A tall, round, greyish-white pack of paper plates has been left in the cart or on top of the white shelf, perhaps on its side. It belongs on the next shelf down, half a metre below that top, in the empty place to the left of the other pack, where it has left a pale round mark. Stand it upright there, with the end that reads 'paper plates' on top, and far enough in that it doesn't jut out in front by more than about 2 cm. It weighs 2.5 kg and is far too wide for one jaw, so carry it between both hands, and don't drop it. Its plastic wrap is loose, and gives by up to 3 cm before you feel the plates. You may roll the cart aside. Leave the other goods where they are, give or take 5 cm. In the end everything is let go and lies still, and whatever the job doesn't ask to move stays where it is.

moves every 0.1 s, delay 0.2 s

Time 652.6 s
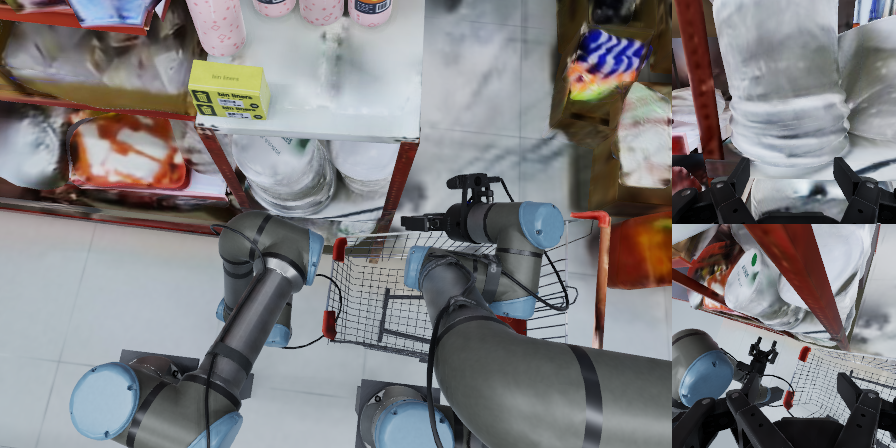C573 R550757331449581530586545523088 L470842351506509599600500494088

L500502496
L499502497
L499502498
L499502498
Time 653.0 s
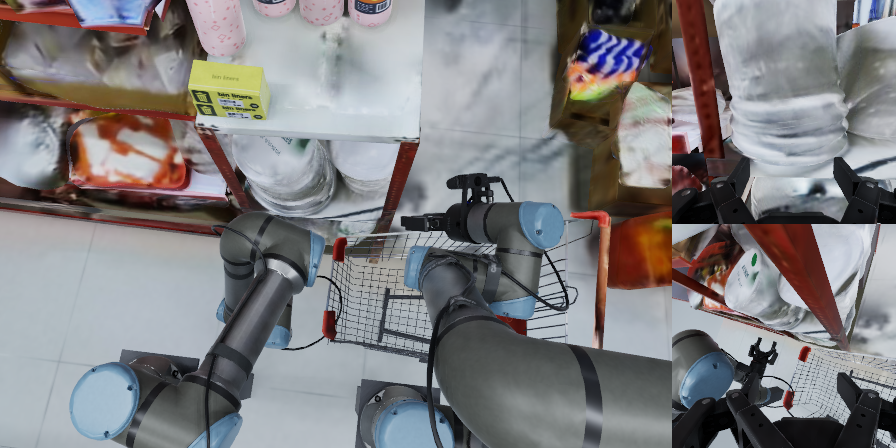C573 R550757331449581530586545523088 L470842350506509599600500494088

L500502498
L500502498
hold
hold
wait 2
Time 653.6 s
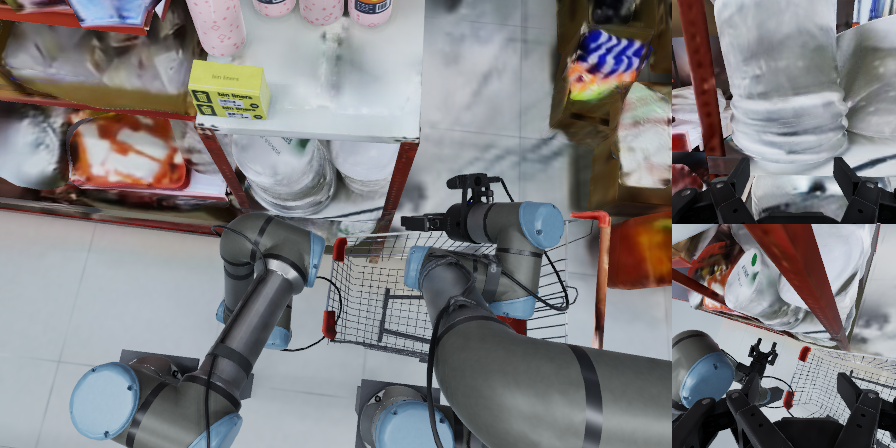C573 R550757331449581530586545523088 L470842349506510599600500494088

hold
hold
hold
hold
